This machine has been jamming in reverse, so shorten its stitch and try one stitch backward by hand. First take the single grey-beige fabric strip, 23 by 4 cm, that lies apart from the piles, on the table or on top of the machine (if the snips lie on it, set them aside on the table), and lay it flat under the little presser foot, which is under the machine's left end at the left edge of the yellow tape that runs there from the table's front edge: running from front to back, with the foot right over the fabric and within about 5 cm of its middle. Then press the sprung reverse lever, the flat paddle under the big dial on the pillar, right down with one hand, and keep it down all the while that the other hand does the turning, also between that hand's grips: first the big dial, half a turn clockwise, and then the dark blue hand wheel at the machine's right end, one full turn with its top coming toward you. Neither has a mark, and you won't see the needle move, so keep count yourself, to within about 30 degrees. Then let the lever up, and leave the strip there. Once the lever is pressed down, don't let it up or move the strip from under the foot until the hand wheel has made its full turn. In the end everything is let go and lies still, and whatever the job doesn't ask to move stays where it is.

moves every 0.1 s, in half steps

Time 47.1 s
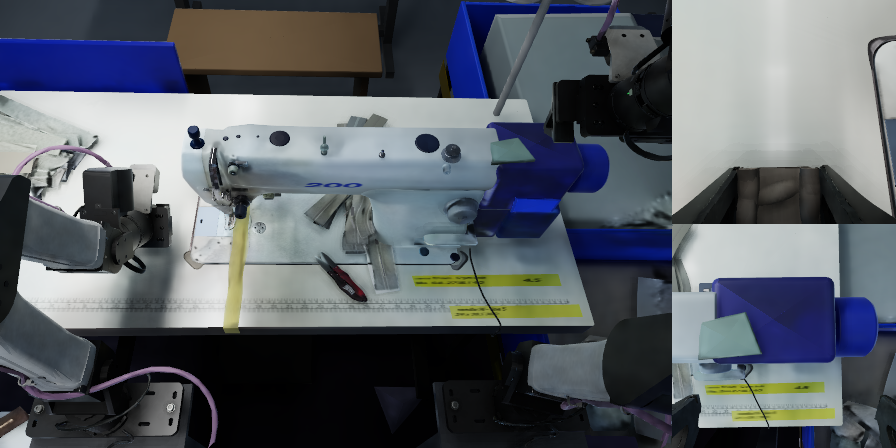C558 R581613356502588547600498499090 L426686366499574567600500500039

L500504496
L500504496
L500504496
L500504496
L500504496
L500504496
L500502496
L500502496
L500502496
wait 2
L501500492494500500500
L499498486490500499500
L499476490490500499500
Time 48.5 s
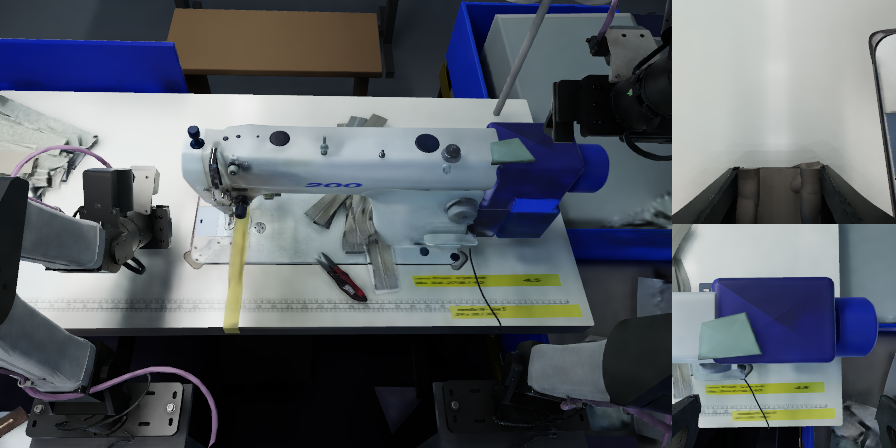C558 R581613356502588547600498499090 L426686365499576565600500500039

L500456494492500499500
L501434514
L500418532504500500500
L501418552508500501506
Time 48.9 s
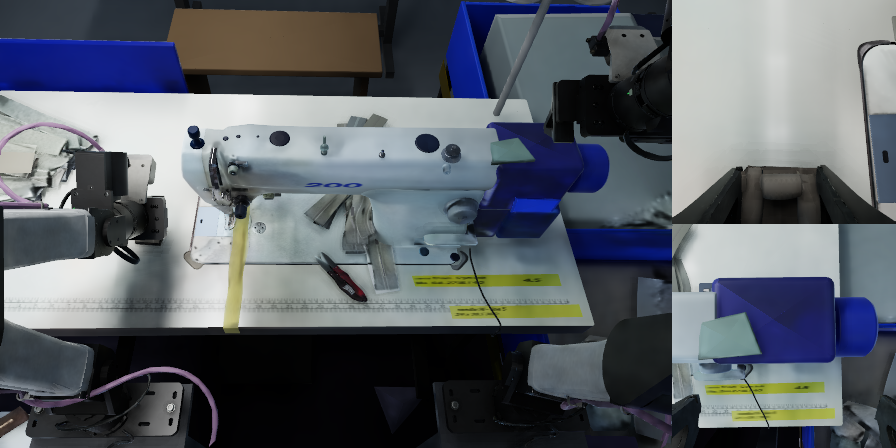C558 R581613356502588547600498499090 L426679366499579562600500500036

L500420564510500501500
L499434578512500501500
L498448586512500499500
L499476584510500499500
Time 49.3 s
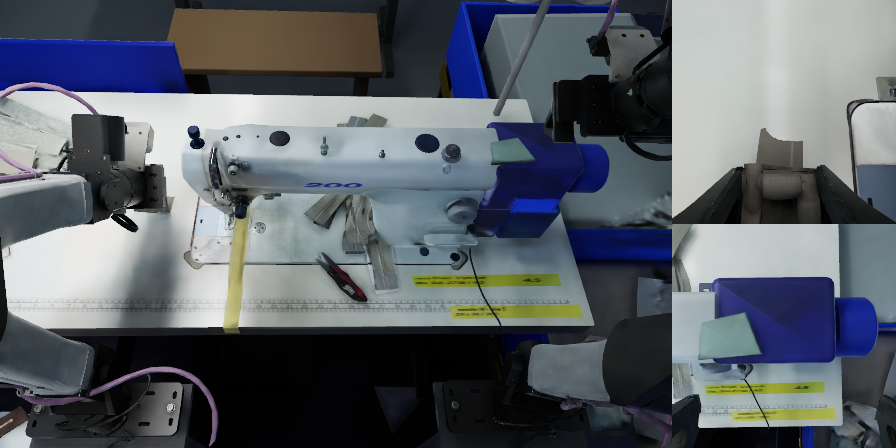C558 R581613356502588547600498499090 L426672375499577563600500500036

L499490580508500501500
L499492584510500501500
L498486592514500499500
L500482598518500499500
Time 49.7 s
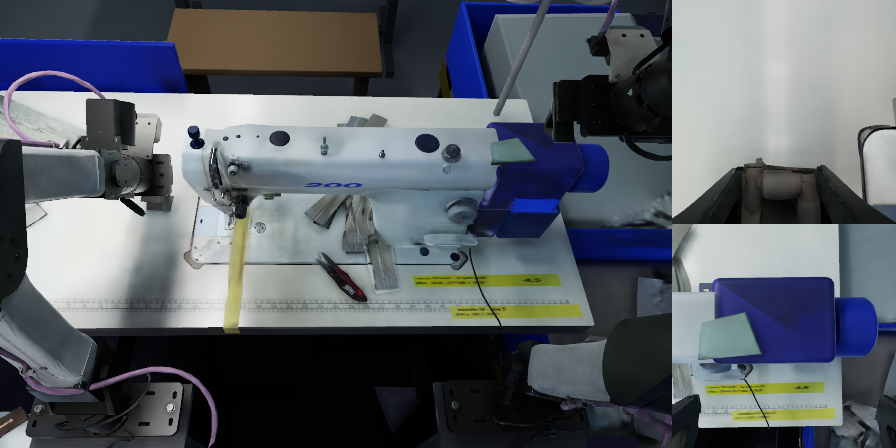C558 R581613356502588547600498499090 L426677383499580560600500500036

L500484598520500499500
L498492594520500499500
L498498592520500499500
L499488574520500499500
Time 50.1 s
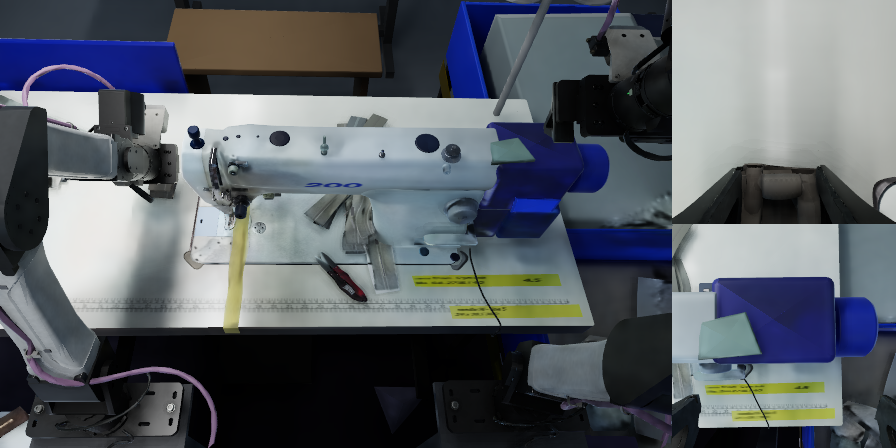C558 R581613356502588547600498499090 L426682392499580560600500500036

L499486570520500499500
L498484566520500499500
L498486568520500499500
L498490560518500499500
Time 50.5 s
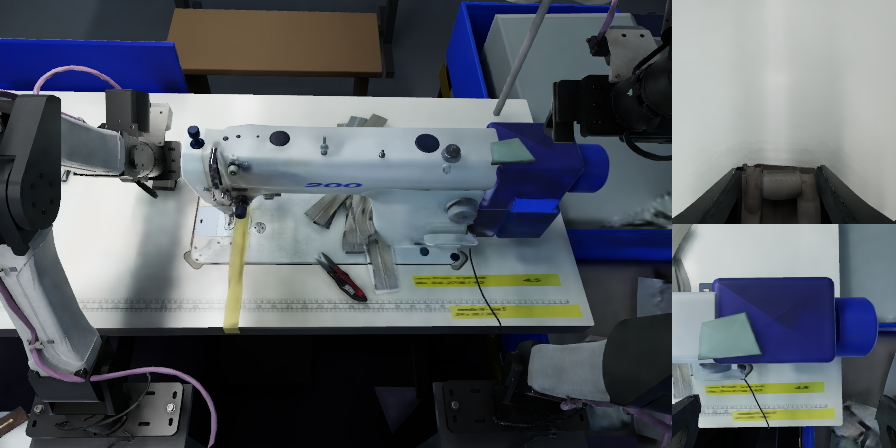C558 R581613356502588547600498499090 L426685397499579561600500500036

L499490552516500499500
L499488548516500499500
L499488546516500499500
L499492540514500499500
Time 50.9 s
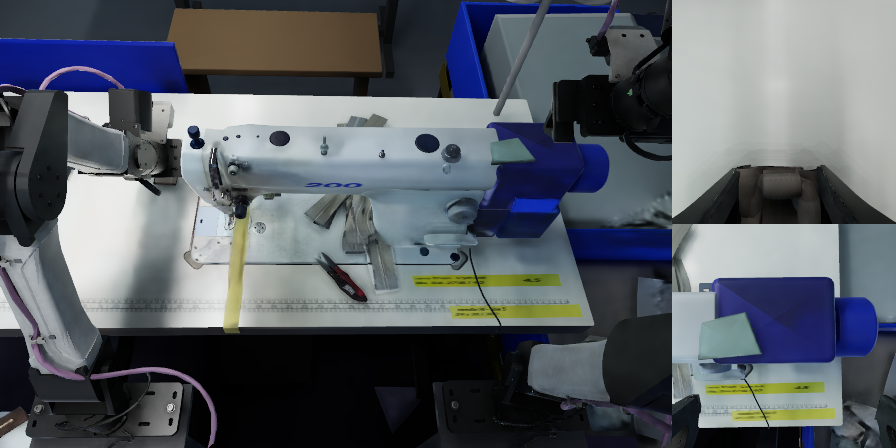C558 R581613356502588547600498499090 L426686400499578563600500500036

L498498536510500499500
L498504532508500501500
L498504526506500500500
L499504520
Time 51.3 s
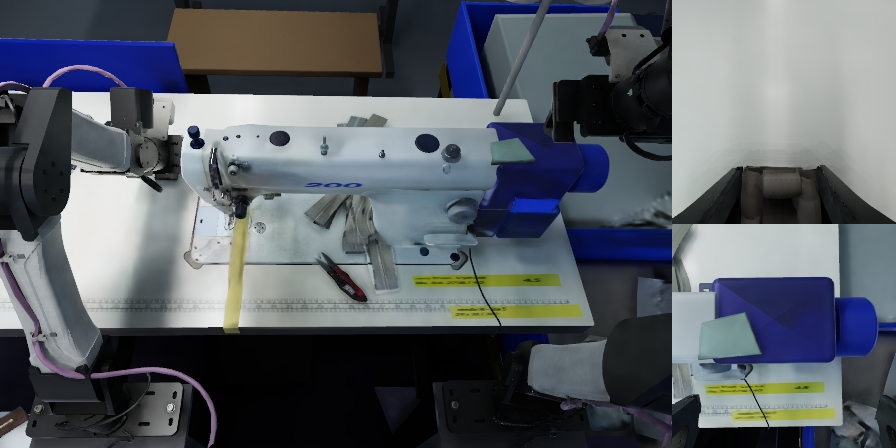C558 R581613356502588547600498499090 L426686402499576565600500500036

L499504516
L499504516
L499504516
L499504510
